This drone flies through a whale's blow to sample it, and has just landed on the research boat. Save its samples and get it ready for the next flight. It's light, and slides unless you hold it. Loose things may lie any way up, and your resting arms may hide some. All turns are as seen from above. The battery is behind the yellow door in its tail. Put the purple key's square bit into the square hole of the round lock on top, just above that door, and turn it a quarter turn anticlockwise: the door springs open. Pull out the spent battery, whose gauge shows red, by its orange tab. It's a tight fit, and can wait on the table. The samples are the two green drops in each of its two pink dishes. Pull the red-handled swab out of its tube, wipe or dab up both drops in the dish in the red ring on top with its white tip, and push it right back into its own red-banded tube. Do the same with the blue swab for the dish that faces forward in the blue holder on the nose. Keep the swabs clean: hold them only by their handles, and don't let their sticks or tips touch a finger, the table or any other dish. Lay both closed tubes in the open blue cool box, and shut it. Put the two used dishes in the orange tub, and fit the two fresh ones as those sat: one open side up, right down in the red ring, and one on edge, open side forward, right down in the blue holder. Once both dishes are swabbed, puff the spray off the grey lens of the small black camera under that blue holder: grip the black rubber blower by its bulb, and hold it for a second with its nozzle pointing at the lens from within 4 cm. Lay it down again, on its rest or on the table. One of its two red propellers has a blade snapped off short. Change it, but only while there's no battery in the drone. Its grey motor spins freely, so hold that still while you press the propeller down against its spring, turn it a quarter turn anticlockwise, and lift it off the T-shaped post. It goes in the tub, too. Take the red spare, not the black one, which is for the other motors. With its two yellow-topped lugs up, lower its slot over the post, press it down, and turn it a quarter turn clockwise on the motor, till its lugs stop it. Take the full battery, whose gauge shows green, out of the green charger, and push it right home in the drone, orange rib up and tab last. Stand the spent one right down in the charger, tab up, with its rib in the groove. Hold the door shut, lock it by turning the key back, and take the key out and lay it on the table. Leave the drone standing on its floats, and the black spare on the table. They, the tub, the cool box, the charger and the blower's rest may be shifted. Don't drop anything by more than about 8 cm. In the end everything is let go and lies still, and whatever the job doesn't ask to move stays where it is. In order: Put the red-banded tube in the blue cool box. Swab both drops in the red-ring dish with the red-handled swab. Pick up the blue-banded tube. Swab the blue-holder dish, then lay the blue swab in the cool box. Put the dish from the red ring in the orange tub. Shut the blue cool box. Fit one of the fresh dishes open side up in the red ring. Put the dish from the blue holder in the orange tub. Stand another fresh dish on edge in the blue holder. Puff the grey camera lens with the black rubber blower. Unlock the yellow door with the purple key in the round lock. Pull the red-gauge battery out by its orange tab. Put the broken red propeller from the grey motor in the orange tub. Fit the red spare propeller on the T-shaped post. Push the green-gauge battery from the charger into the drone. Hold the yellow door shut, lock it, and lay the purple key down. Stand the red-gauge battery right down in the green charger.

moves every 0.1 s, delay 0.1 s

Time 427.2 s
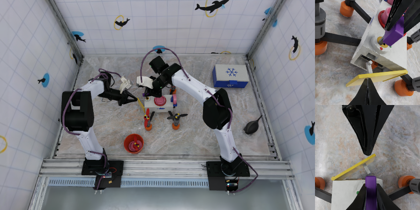C560 R485702380440580500498498600010 L472711379585552505530458414000

R509504494498500497490
R509505494498500497490
R509505494498500497490
R509505494497500497490
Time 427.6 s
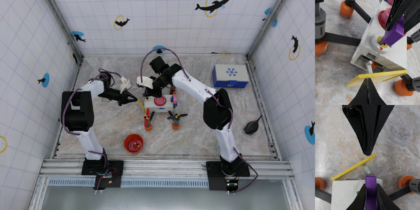C560 R485702380440580501498498600010 L472711379585552505530458414000

R509505494497500497490
R509505494497500497490
R509505494497500497490
R509505494497500496490
